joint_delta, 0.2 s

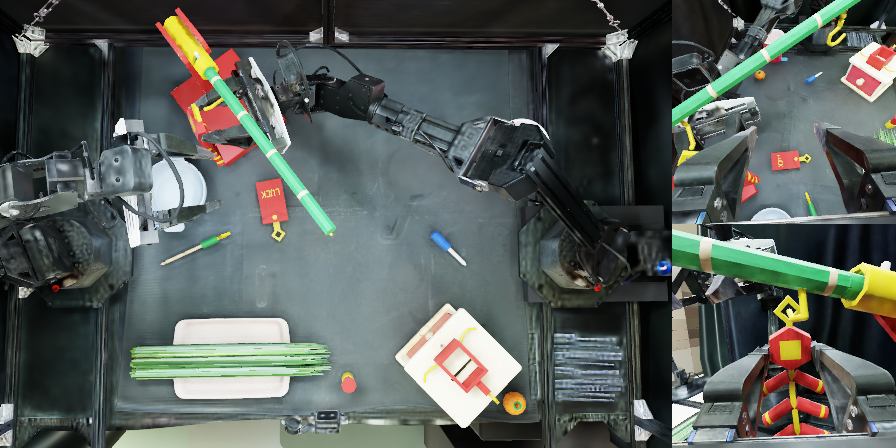R joints -30 50 -25 133 73 -127, 188 182 277, -35 81 47, 90 43 -6, 38. L joints 24 -42 35 -22 38 26, 94 155 342, 13 -86 -50, -99 -14 -1, 56. Camera -6 4 1005, 6 -2 -100, 0 -100 2

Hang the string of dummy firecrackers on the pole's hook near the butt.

R496497507499510504462 L500500500500500500501
